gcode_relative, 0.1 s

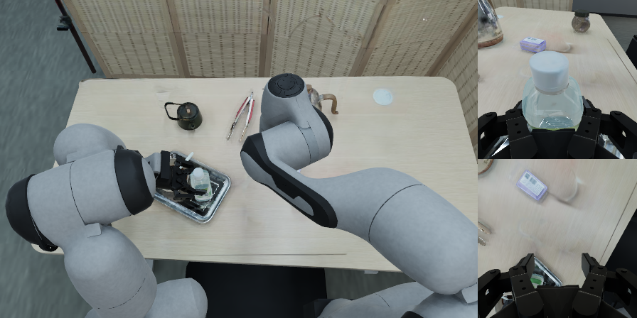R 391 -30 278, 0 -1 -100, -93 -36 1, 60. L 406 184 89, 6 -88 -47, -100 -9 5, 56. Camera -32 53 1140, 45 1 -89, 2 -100 0

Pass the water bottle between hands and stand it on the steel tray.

T1 G91 G1 X0.0 Y0.0 Z0.0 A0.0 B0.0 C0.0 S60.3
T2 G91 G1 X0.0 Y0.0 Z0.3 A0.0 B0.0 C0.0 S16.9
